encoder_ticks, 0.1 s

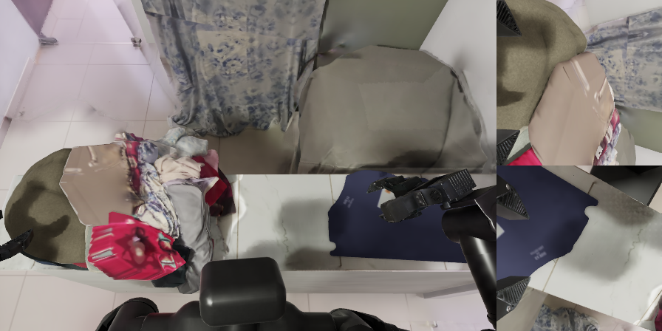R joints 68 -77 -89 -119 -17 -10 89, 343 -386 211, 21 28 -94, 86 40 31, 69. L joints 41 54 96 -117 23 65 -93, 268 559 301, 70 -38 -60, -46 -89 2, 103. Camera 20 -28 1103, 45 1 -89, 0 -100 -1
2826,1175,1040,699,1858,1938,3056,69,2519,2667,3142,718,2308,2787,987,103

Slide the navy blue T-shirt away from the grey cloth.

2851,1082,1070,715,1910,1818,3069,59,2519,2667,3142,718,2308,2787,987,103
